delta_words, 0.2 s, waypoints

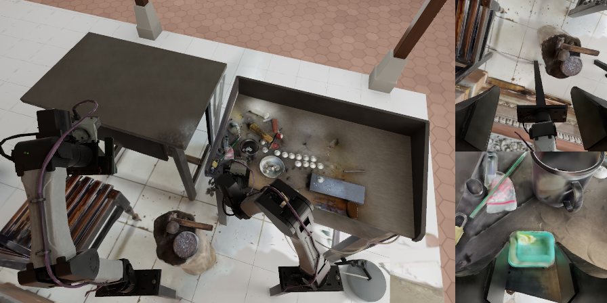R 42 967 498, 14 28 95, 99 1 -14, 52. L -377 670 351, 1 88 48, 100 -1 1, 87. Camera 987, 0 85 52, 100 0 0

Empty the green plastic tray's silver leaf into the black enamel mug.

R right 5 up 2 near 1 cw 1 tipright 1 close 41 L right 0 open 1
